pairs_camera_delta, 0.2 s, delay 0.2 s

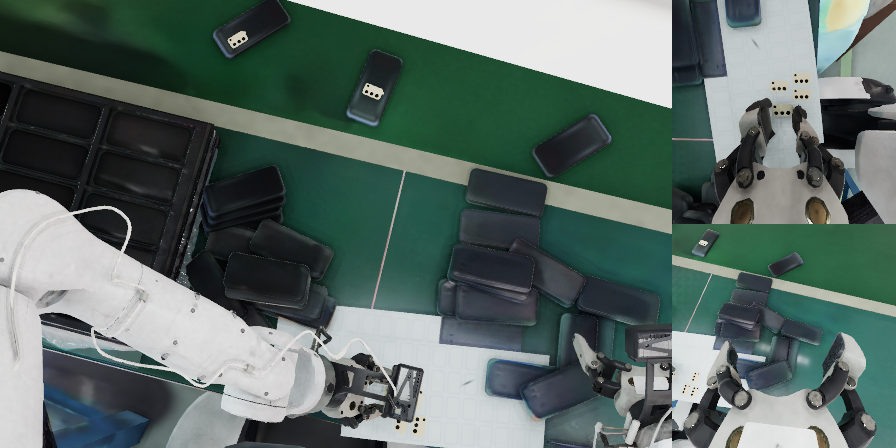R 368 137 976, -3 -70 71, 100 -4 1, 120. L 69 244 1085, 65 27 71, -21 96 -17, 26. Camera 1148, 0 -17 -99

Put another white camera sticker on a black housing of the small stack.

L: position x=-5 y=-9 z=-3 rotation rx=-0.3 ry=-0.6 rz=-0.5 grip=-7
